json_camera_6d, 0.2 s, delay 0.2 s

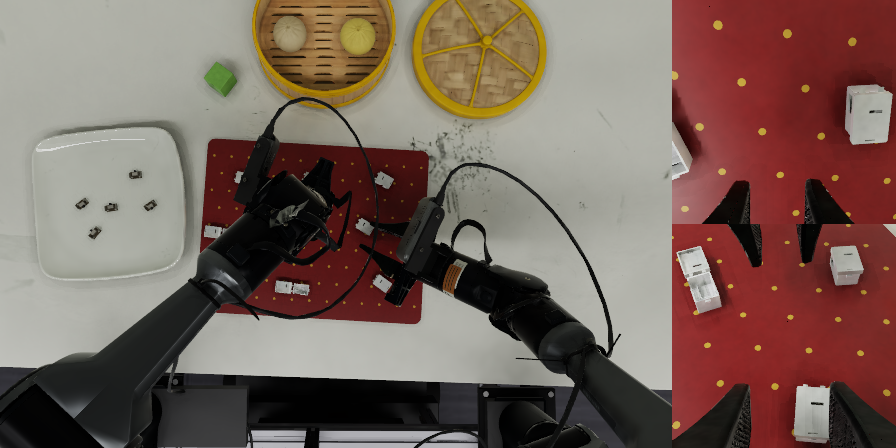R 57 21 642, -74 -33 58, 43 -90 4, 30. L -37 -20 641, 4 -3 100, 39 -92 -4, 20. Camera 696, 1 -5 -100
{"right": {"position": [0.057, 0.021, 0.642], "rotation": [-0.508, -0.278, -0.816, 0.434, -0.900, 0.037], "gripper": 0.030}, "left": {"position": [-0.037, -0.020, 0.641], "rotation": [-0.920, -0.390, 0.026, 0.389, -0.920, -0.042], "gripper": 0.020}}

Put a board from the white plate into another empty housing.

{"right": {"position": [0.010, 0.024, 0.646], "rotation": [-0.520, -0.187, -0.834, 0.264, -0.963, 0.051], "gripper": 0.030}, "left": {"position": [-0.090, -0.032, 0.628], "rotation": [-0.953, -0.301, 0.040, 0.299, -0.954, -0.033], "gripper": 0.021}}
